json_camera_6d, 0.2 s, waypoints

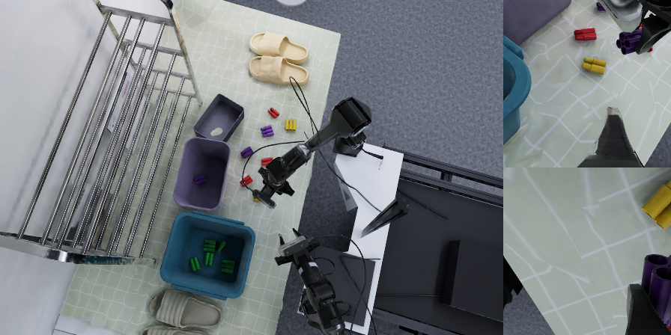R 81 66 1252, -1 24 97, -80 -59 14, 28. L 115 213 1114, -32 -57 75, 90 -42 6, 43. Camera 1309, 0 -26 -97
{"right": {"position": [0.081, 0.066, 1.252], "rotation": [-0.603, 0.772, -0.202, -0.798, -0.587, 0.138], "gripper": 0.028}, "left": {"position": [0.115, 0.213, 1.114], "rotation": [-0.281, -0.703, -0.654, 0.905, -0.421, 0.064], "gripper": 0.043}}

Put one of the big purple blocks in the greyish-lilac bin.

{"right": {"position": [0.083, 0.065, 1.248], "rotation": [-0.596, 0.778, -0.198, -0.803, -0.581, 0.136], "gripper": 0.000}, "left": {"position": [0.115, 0.214, 1.113], "rotation": [-0.281, -0.702, -0.655, 0.905, -0.421, 0.063], "gripper": 0.043}}
